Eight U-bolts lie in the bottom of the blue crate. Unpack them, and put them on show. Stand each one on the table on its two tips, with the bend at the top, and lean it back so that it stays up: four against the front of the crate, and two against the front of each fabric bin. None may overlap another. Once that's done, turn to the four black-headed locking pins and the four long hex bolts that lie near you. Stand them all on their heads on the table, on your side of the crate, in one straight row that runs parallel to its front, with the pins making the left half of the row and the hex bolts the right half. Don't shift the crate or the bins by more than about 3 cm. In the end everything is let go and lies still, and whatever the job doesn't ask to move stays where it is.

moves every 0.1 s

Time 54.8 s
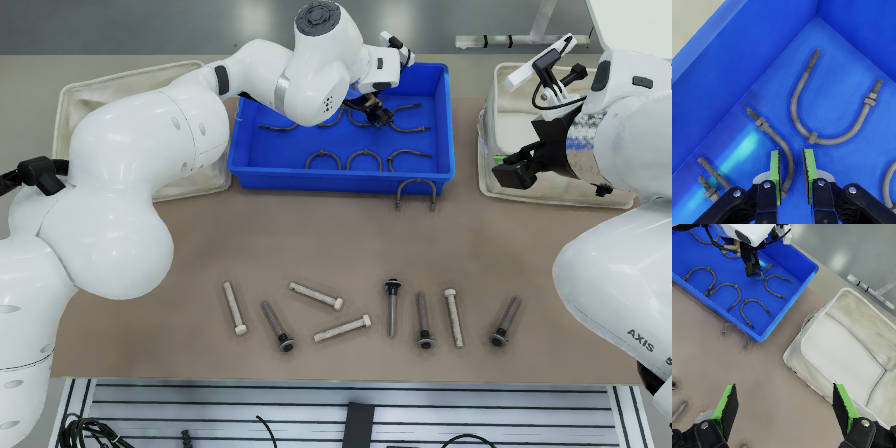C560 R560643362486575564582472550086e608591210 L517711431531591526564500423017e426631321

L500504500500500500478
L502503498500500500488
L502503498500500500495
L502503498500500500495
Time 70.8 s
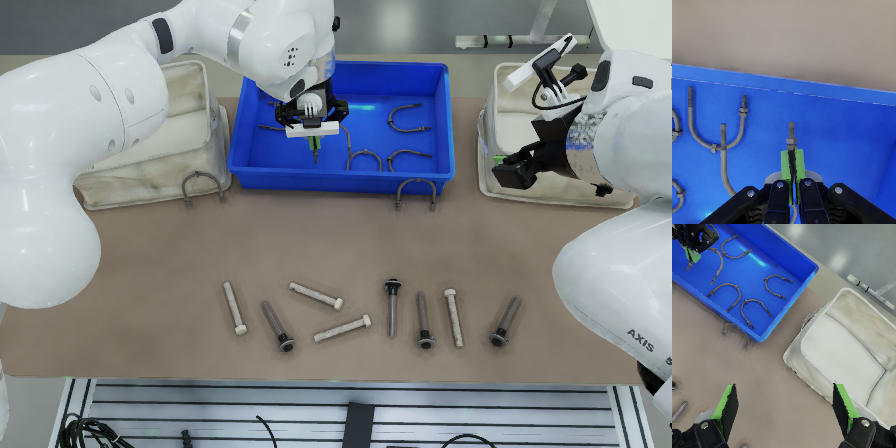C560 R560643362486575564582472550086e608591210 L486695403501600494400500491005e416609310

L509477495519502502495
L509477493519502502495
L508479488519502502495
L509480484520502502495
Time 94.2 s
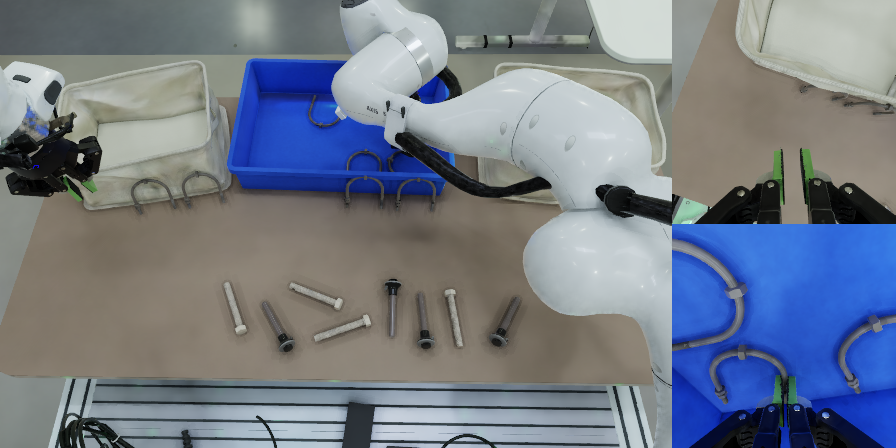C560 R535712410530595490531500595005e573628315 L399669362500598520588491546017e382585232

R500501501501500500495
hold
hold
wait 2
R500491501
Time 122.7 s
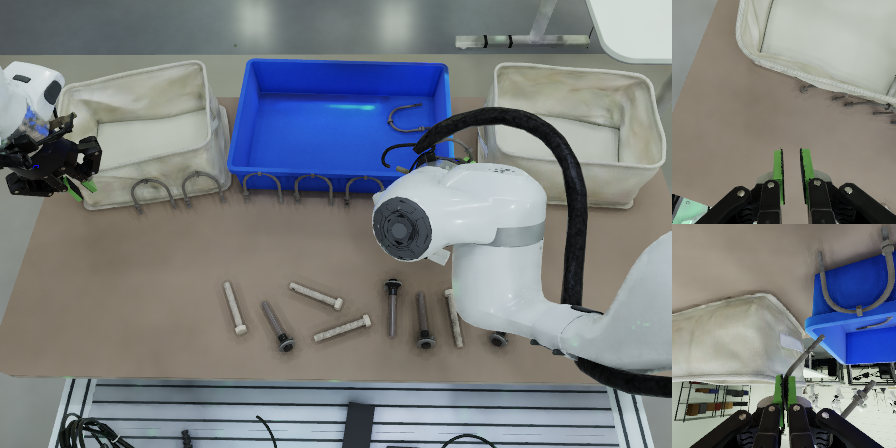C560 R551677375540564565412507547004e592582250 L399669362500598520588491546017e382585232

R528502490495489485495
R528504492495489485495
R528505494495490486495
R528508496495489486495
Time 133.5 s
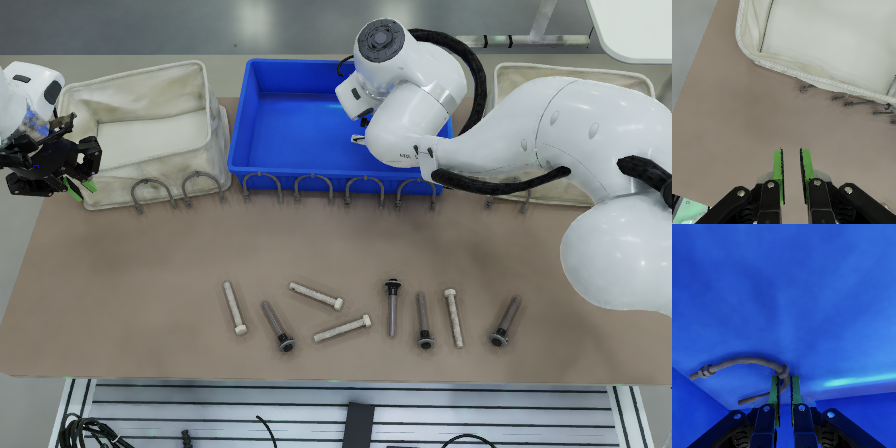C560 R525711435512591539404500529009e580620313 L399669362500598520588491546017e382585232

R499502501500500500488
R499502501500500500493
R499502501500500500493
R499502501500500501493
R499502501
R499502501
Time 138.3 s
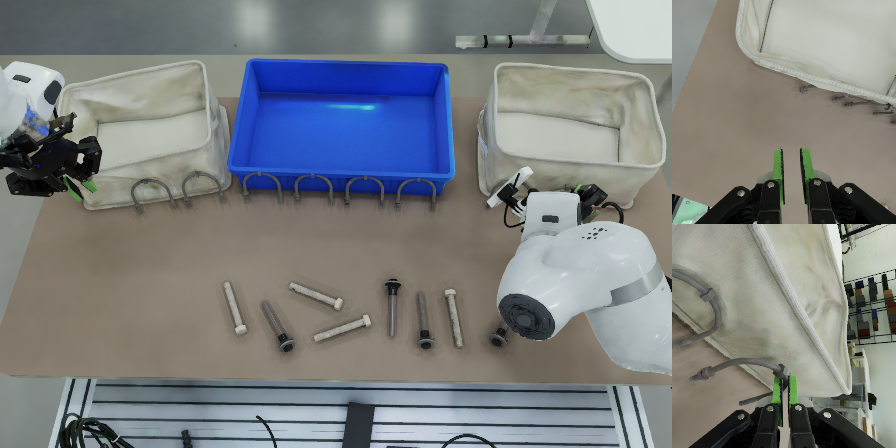C560 R598688370549540578545412517007e601582242 L399669362500598520588491546017e382585232

R507506500503501502493
R508506500504502503493
R510508500504502503493
R507506501503502502493
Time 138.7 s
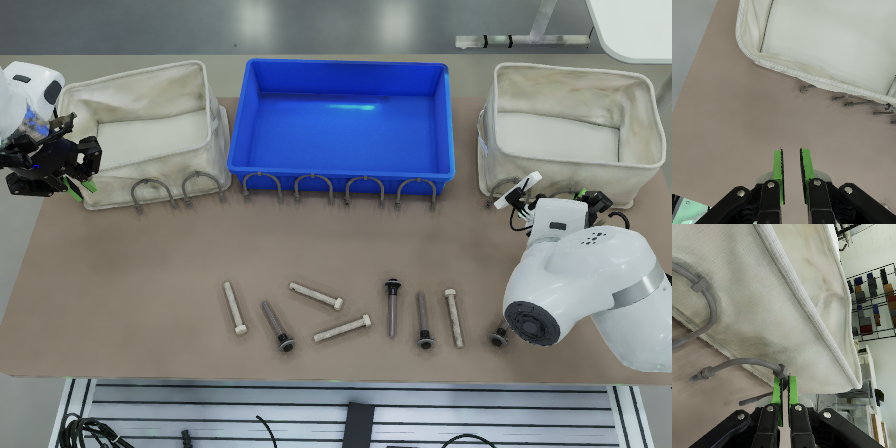C560 R600691370549539578548413513007e601582244 L399669362500598520588491546017e382585232

R505504501503502501493
R506504500503502501493
R505504500503501502493
R506503500502501502493
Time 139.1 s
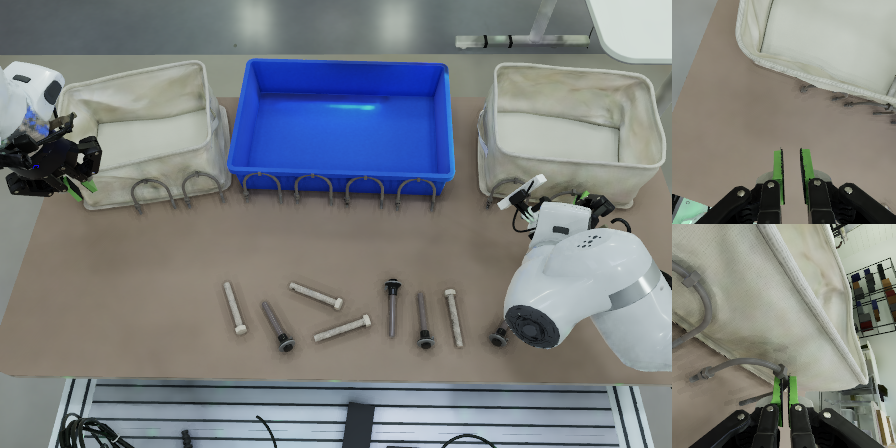C560 R602693370550537579551415508007e601582246 L399669362500598520588491546017e382585232

R504502500
hold
hold
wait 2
R501501503501500501493
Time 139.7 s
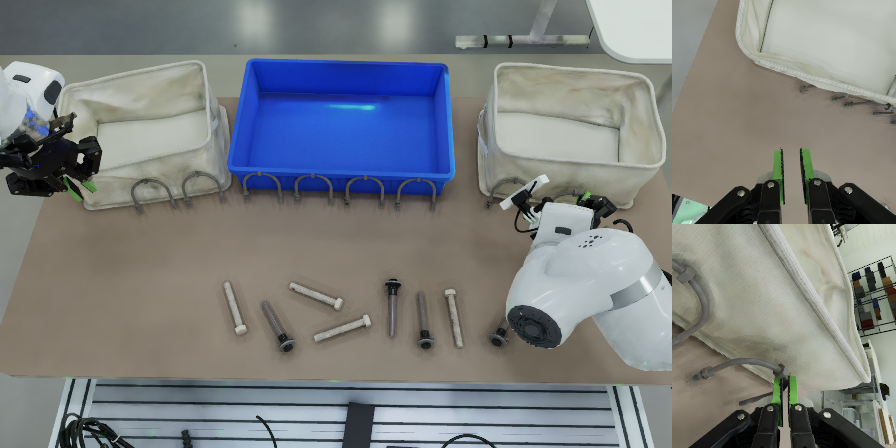C560 R603693370550537578552415508007e601582247 L399669362500598520588491546017e382585232

R501502505501501502493
R502503505
R501503505499501501493
R501503505500500502493
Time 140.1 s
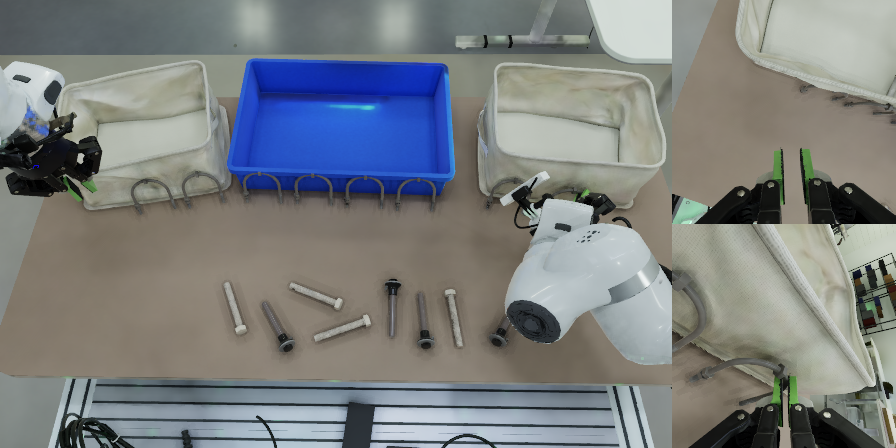C560 R603694372550538578554416506007e600582249 L399669362500598520588491546017e382585232

R501503504
R501504503
R501504502
R501504502
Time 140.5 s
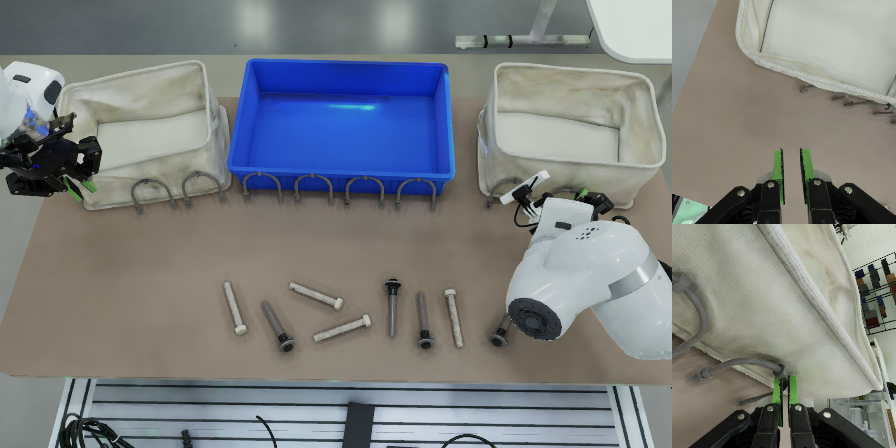C560 R603696373549538578555417507007e600582251 L399669362500598520588491546017e382585232

R501504501
R501504500
R500500500
hold
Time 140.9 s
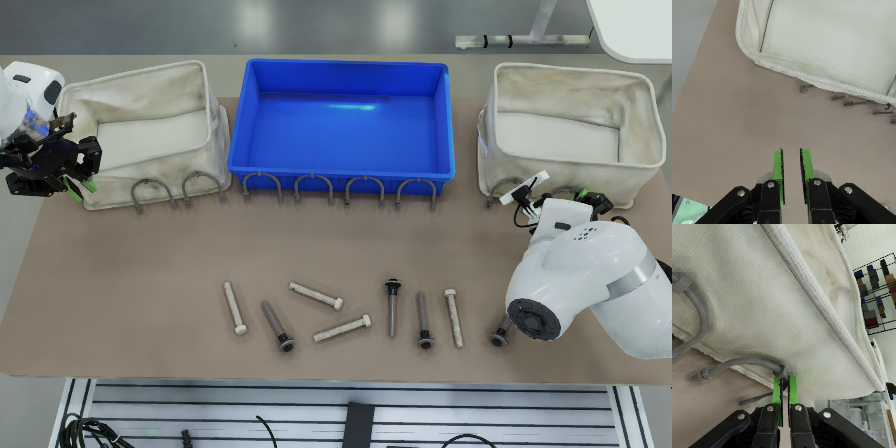C560 R603696374549538579555417506007e600582252 L399669362500598520588491546017e382585232

hold
hold
R500500500500500500514
R500501500500500500510
R500501500500500500510
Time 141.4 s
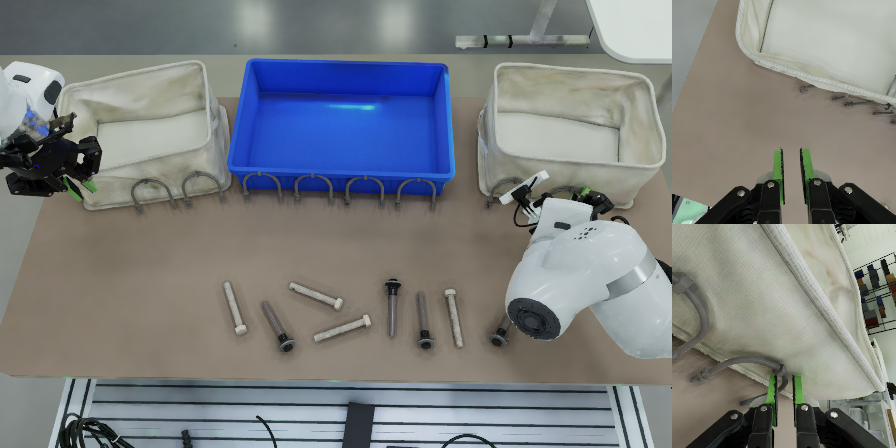C560 R603696374549538579555417506016e600582252 L399669362500598520588491546017e382585232

hold
hold
hold
R495492489499501500500 L510507494497501498511
R490483478498501500500 L521514488493502497511
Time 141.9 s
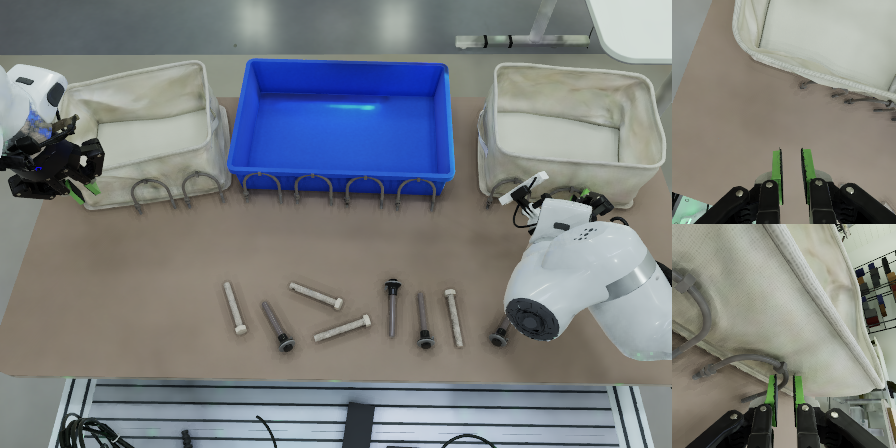C560 R603696373549539578555417507016e600582251 L400670362500598519588491546019e382585233

R487476470493503499500 L528518485490502496509
R489477470489504499500 L526516486490502496500
R489478474486505500500 L524515486491502496500
R489477474487504502500 L525515485491502496500
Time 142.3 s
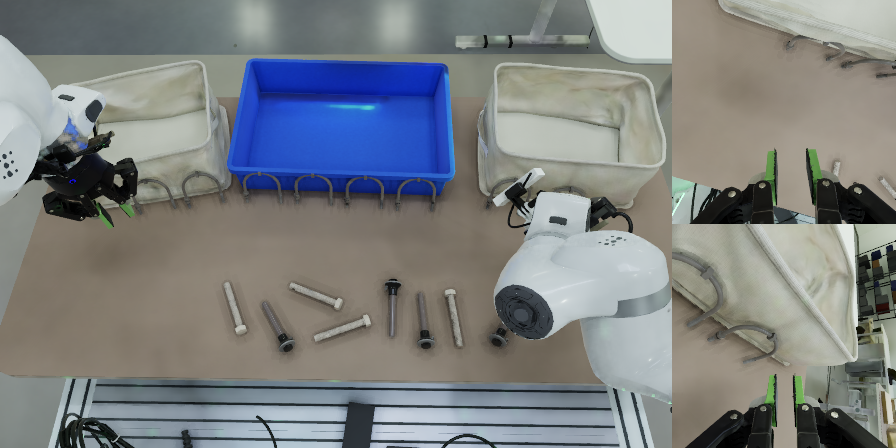C560 R597685360553550568555418517016e605584231 L412679354507600504589492544028e383583239

R493476473486503505500 L525516485491502496500
R495476473486502507500 L525516486491502496500
R502475475486501510500 L525515486491502497500
R505476475486499512500 L526515486490502497500
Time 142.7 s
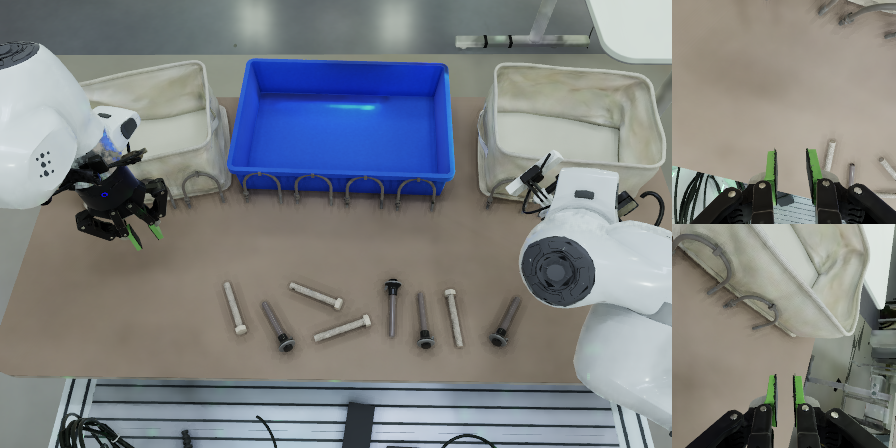C560 R596675350548568556565430530016e615590216 L422686348511599490590494543028e385582245

R511479477486498514500 L526515486491502497500
R513482478487498515500 L525515486491502497500
R517489482488498516500 L525514485491502497500
R521494484488498517500 L525514485490502497500
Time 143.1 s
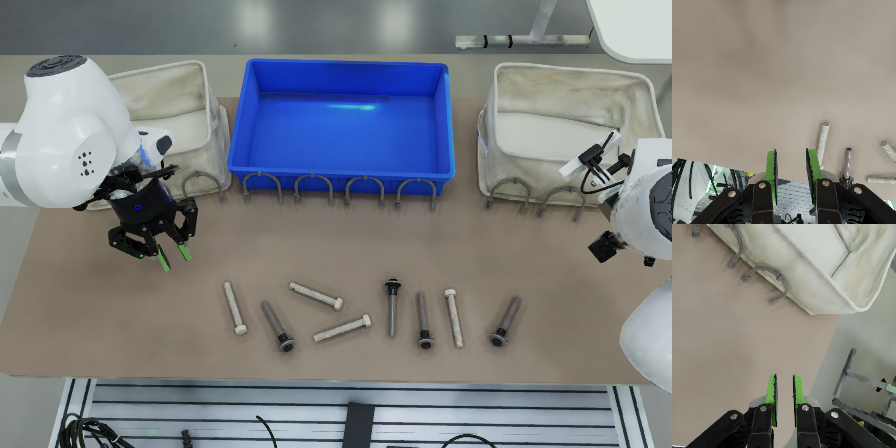C560 R602669342529586542577453542016e627598206 L433693342515596477591496541028e389581253

R514498491493498510500 L525515486491502497500
R503498498498499502500 L525515486491502498500
R495501500 L516508491495501499500
L514506493495501499500
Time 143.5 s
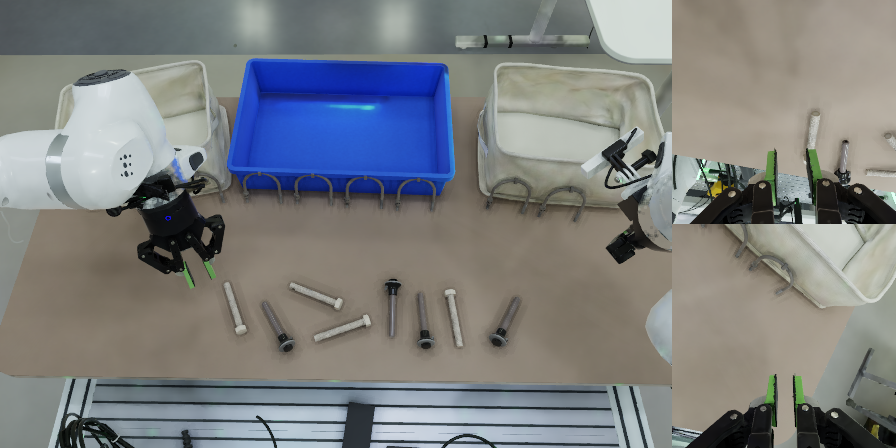C560 R604669341525589539579458545016e630600204 L441698337516593467592498539028e395581260

R501499500 L514506492495501498500
L517510490494502498500
L511506496497501499500
L507502497497500499500
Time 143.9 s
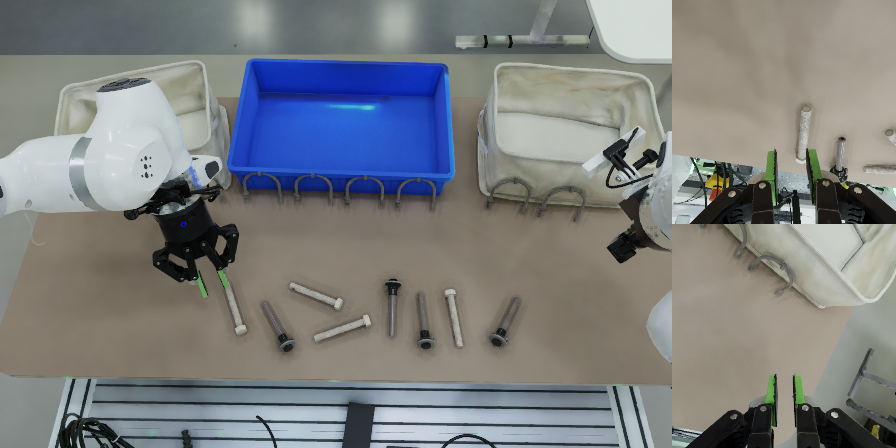C560 R604669341525589539579458545016e630600204 L446701334517590461593499538028e398582264

Re506501502 L507501496497500499500
Re506501502 L509504495497501499500
L509504496
L507502497498501499500
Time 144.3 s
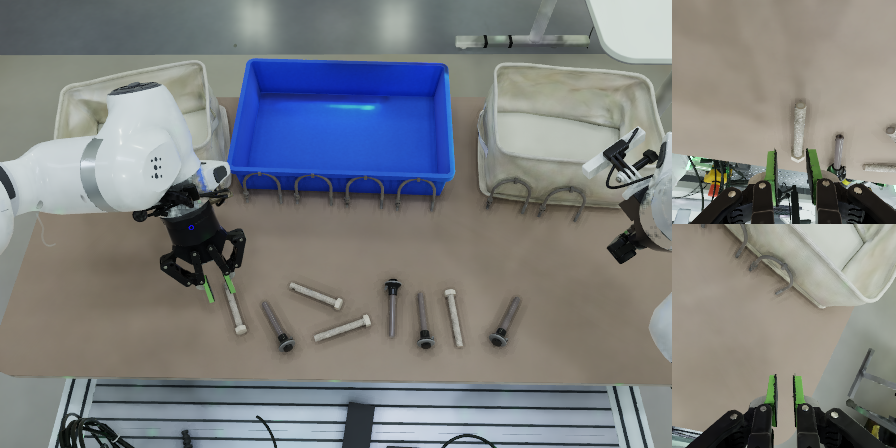C560 R604669340524589539579458545016e632600205 L448703332517589458593500537028e399582265

L506502497
L507503497497500499500
L507502497
L504500499
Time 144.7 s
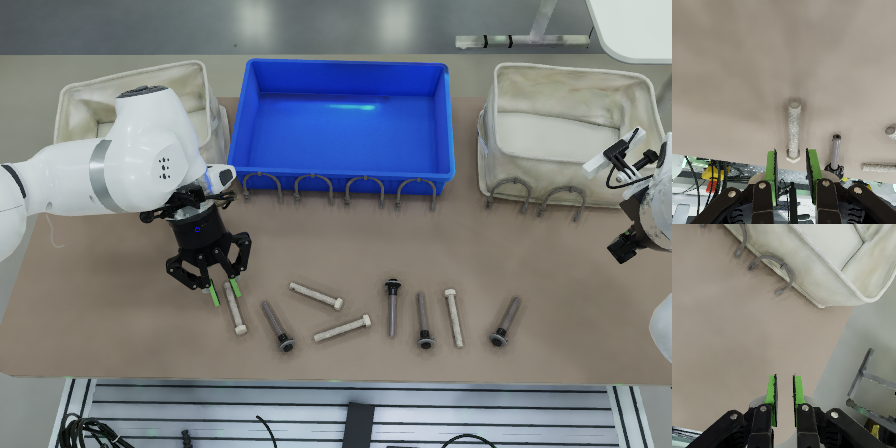C560 R604669340525589539579458545016e632600205 L450704331518588455593500537028e401582267

L502499500
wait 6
L501505497
L503510496
L503513496
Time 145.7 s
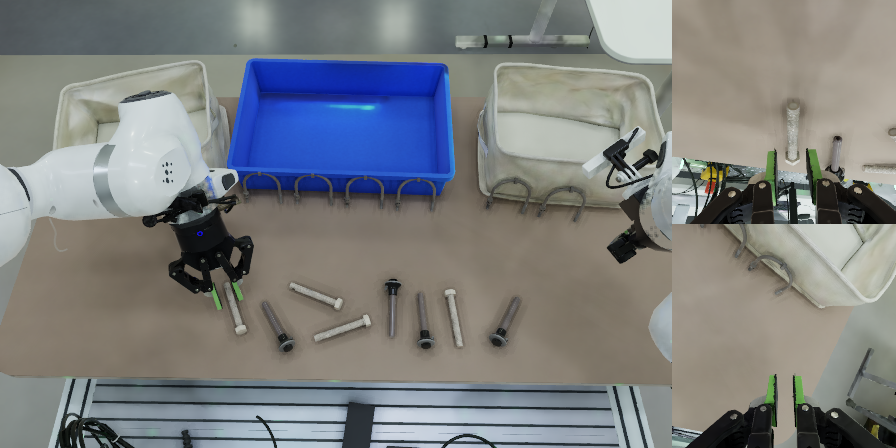C560 R604669340525589539579458545016e632600205 L451706330518587455593500537028e401582267

L503511498
L502508499
L502508498
L501508498
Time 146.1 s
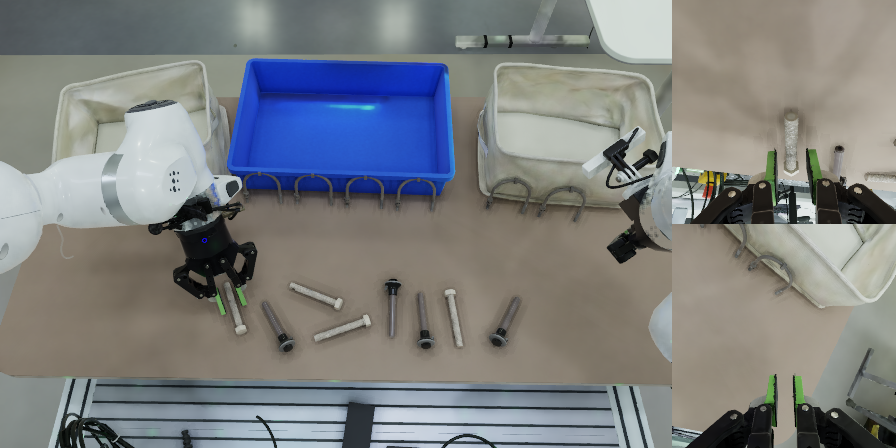C560 R604669340525589539579458545016e632600205 L452709329518587455593500537028e403583269

L501506499
L500504500
L501505500
L501504500500501500472
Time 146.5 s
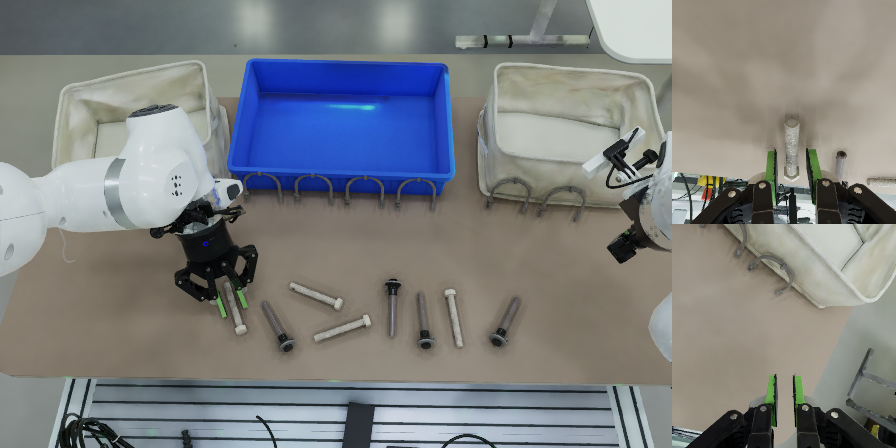C560 R604669340525589539579458545016e632600205 L452711329518588455593500537028e403583269

L501503500500501500472
L500501501500500500474
L499501501500500500484
L499501500500500500490
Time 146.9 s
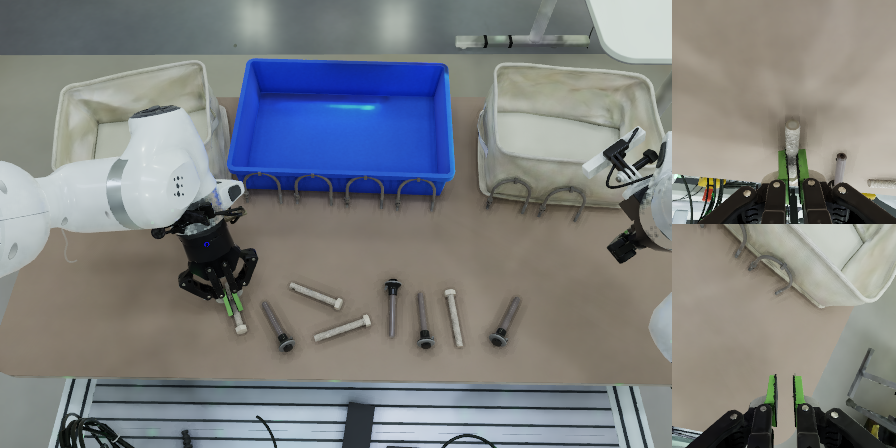C560 R604669340525589539579458545016e632600205 L452711329518587455593500536009e403583269

L500501500500500500490
L500501500500500500490
L500492500
L500483500
L510476505505500501490
L520478510510500503490
L529485511515501505490
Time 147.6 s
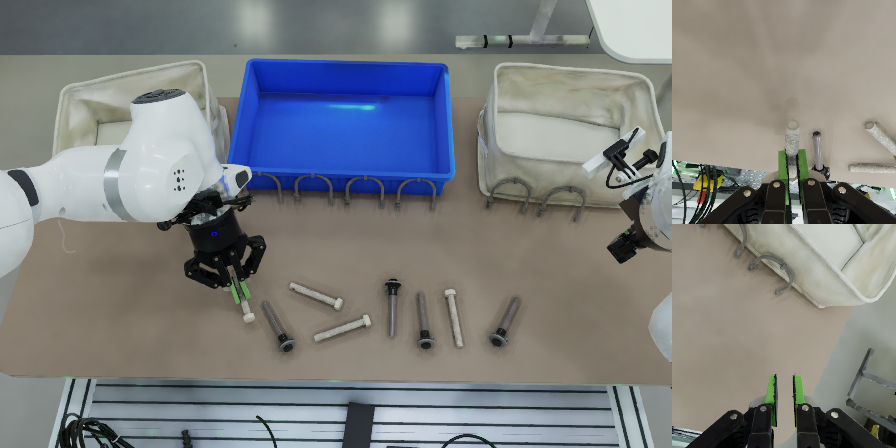C560 R604669340525589539579458545016e632600205 L458703332515592464593498536009e401582265

L529489511517501506490
L528490511518500505490
L528490510518501505490
L529492510518501505490
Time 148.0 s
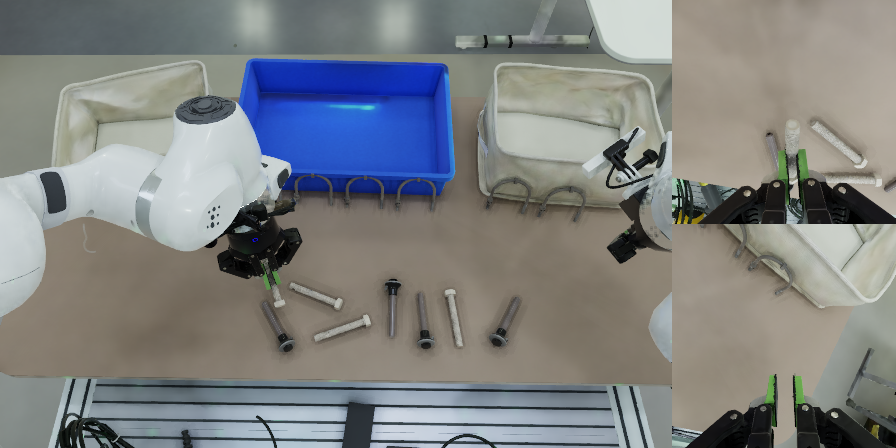C560 R604669340525589539579458545016e632600205 L469700337509598485594497534009e400581260

L530492510518501506490
L530493510518501506490
L530493511518500505490
L531495512519500505490
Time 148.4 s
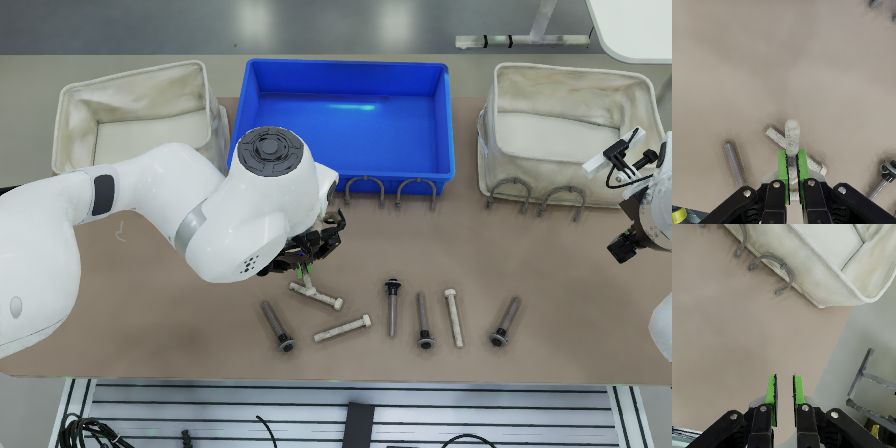C560 R604669340525589539579458545016e632600205 L482697341501599510595496531009e404581259

L531495512519501506490
L532496511518501506490
L532496512518500505490
L532496512519500505490
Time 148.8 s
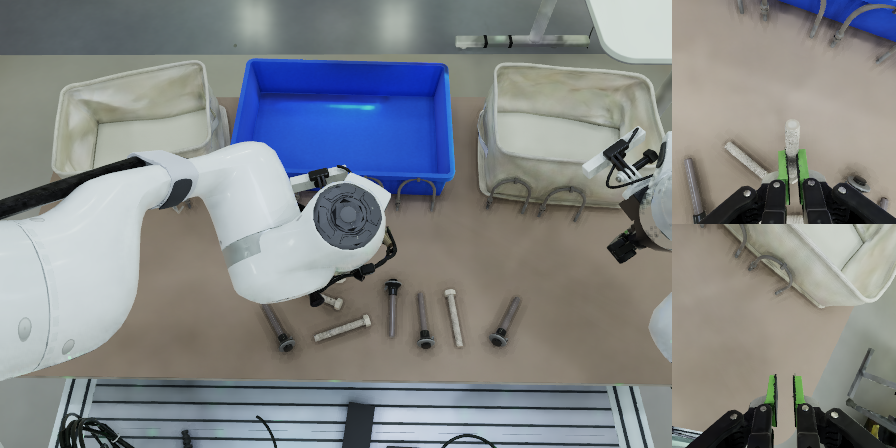C560 R604669340525589539579458545016e632600205 L497696346493592538596496528009e412583263

L533496511519501505490
L533497510518501506490
L533497511518500506490
L534498510519500505490
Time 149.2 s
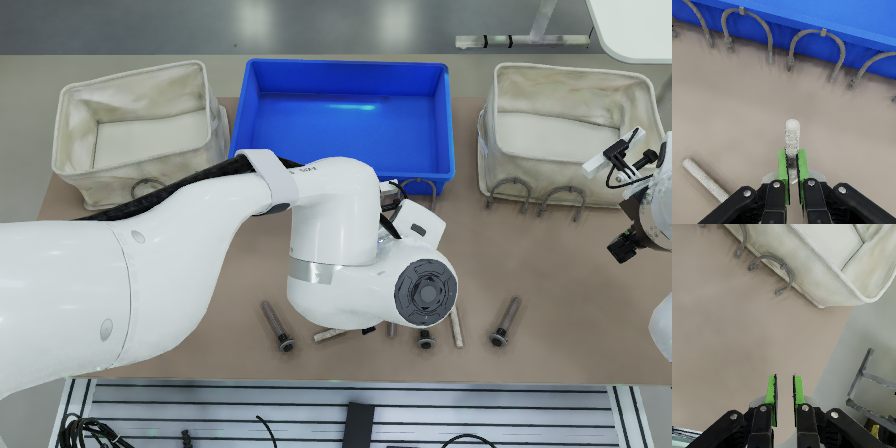C560 R604669340525589539579458545016e632600205 L508695349486580558597498526009e421586268

L534498510519500505490
L533500509519500505490
L534499510519500505490
L521499505511501503490
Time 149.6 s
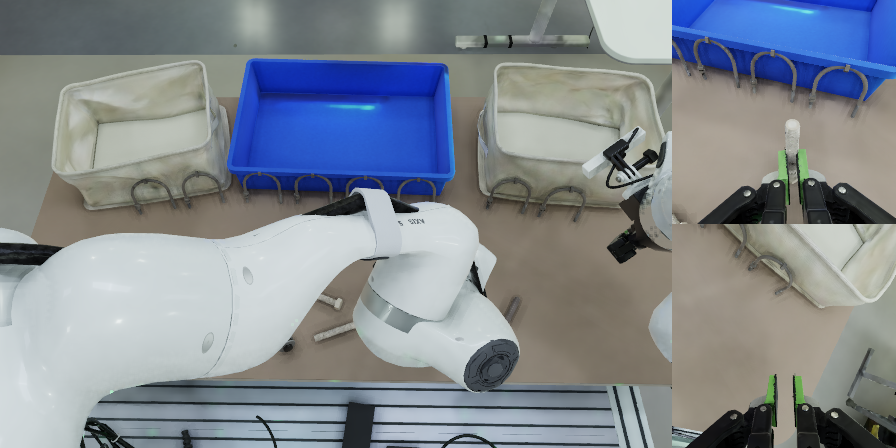C560 R604669340525589539579458545016e632600205 L523697352481560578597499524009e436595274

L517499505509500503490
L516497507510500503490
L523500504512500503490
L515502500507500501490
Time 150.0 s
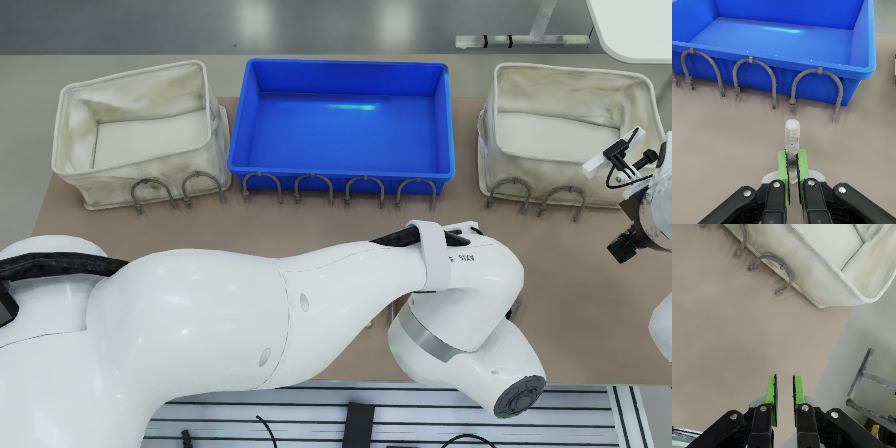C560 R604669340525589539579458545016e632600205 L529698353479549584597501524009e444600275

L509497504504500500490
L508497505
L512502501
L510501501502500500490
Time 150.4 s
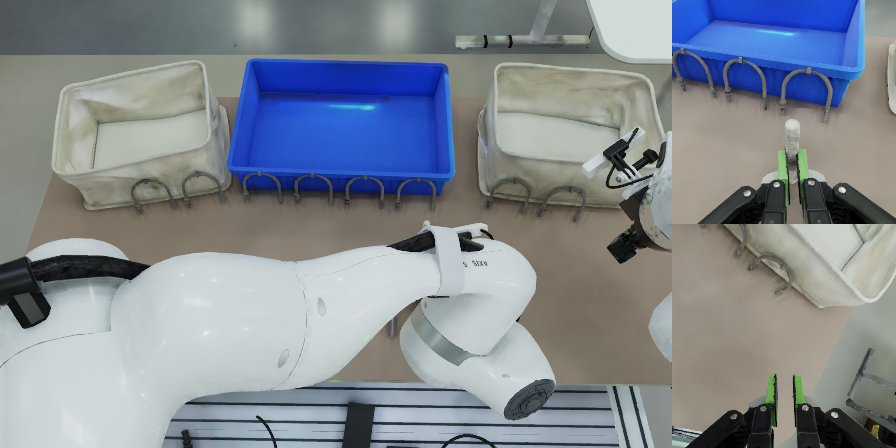C560 R604669340525589539579458545016e632600205 L533699355478547586597501524010e447603276

L508498502503500500490
L507499501
L508500501
L508499502502500500490
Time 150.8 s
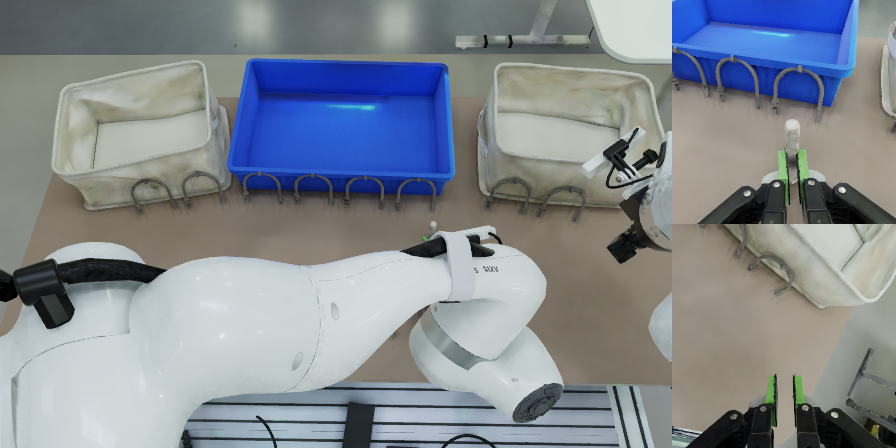C560 R604669340525589539579458545016e632600205 L535700355478545586597501524010e450605276

L505497502
L502498500
L501496500
L501496500
L501496500
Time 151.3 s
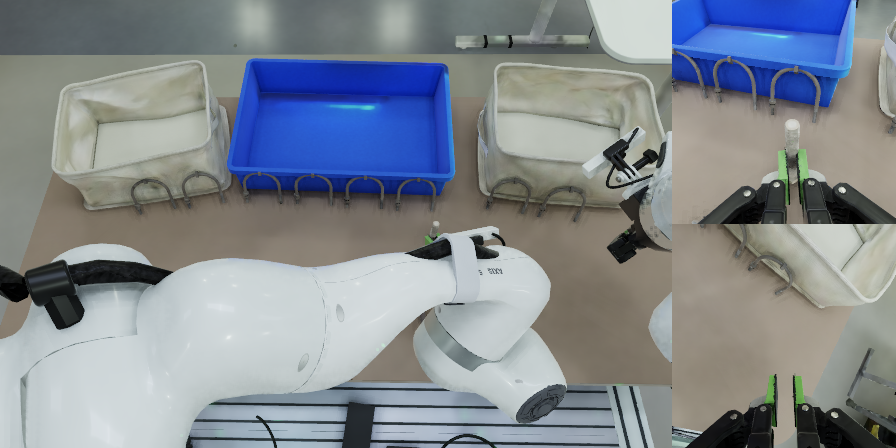C560 R604669340525589539579458545016e632600205 L536700355478544587597501524010e451606276

L500496500
L500497500
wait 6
L500503501
L501506501
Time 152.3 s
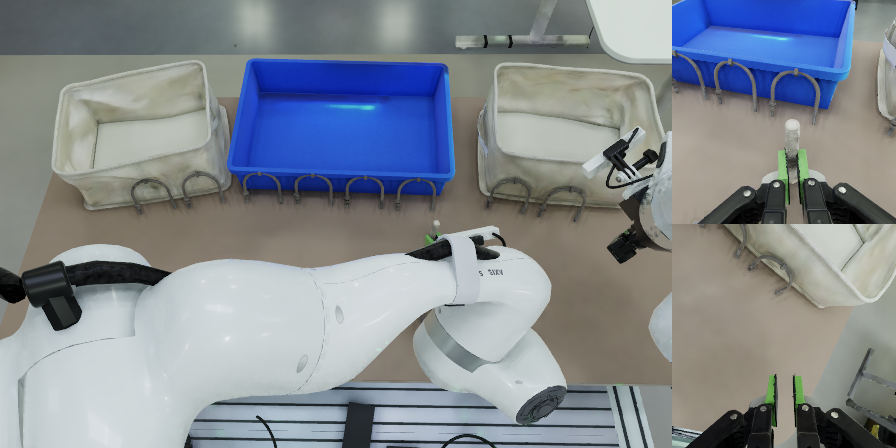C560 R604669340525589539579458545016e632600205 L536699355478544587597501524010e451606276

L501507501501500500490
L502506501
L502505500
L501504500
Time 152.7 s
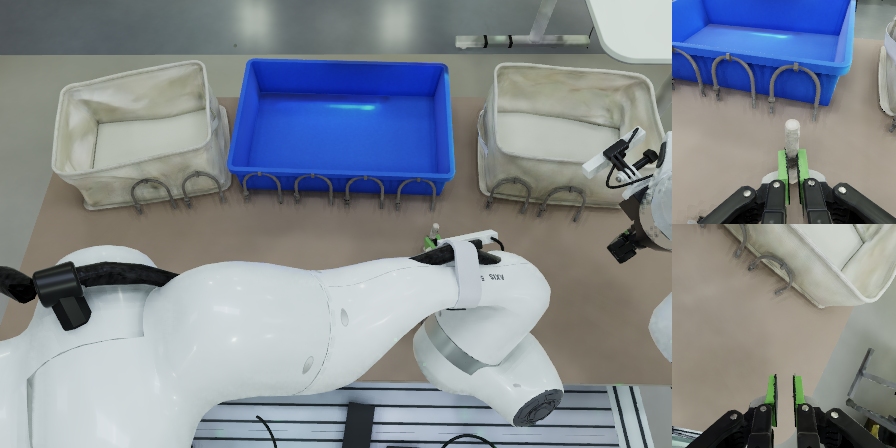C560 R604669340525589539579458545016e632600205 L536701355478543588597500524010e452607276

L501505501
L501505501
L501505501
L501506500
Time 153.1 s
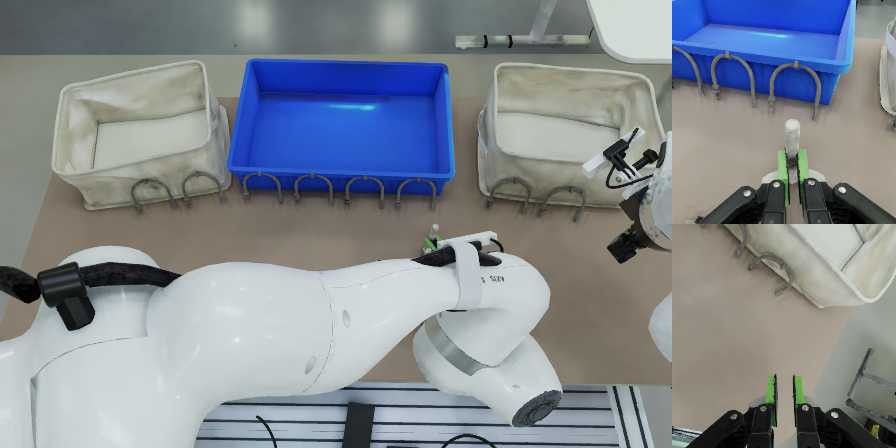C560 R604669340525589539579458545016e632600205 L536702355478542588597500524010e452608276

L500500500
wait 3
L500501500500500500518
L500501500500500500518
L500501500500500500518
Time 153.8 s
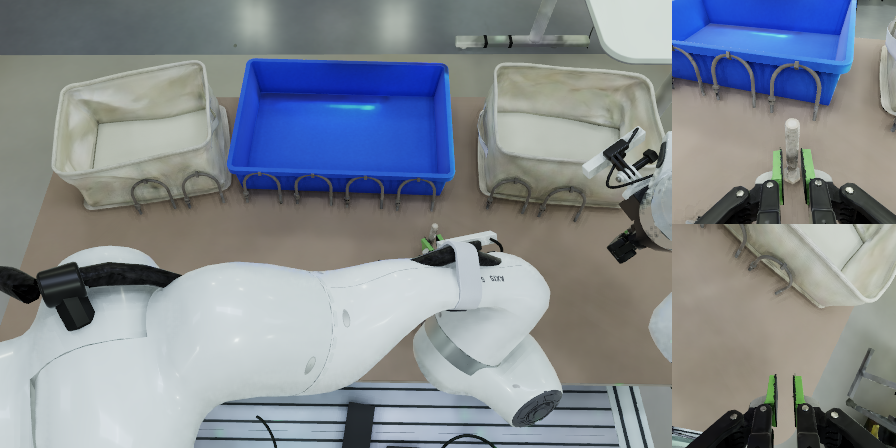C560 R604669340525589539579458545016e632600205 L536702355478543588597500524018e452608276

L500501500500500500509
hold
hold
L502501488
L503501475499500500500
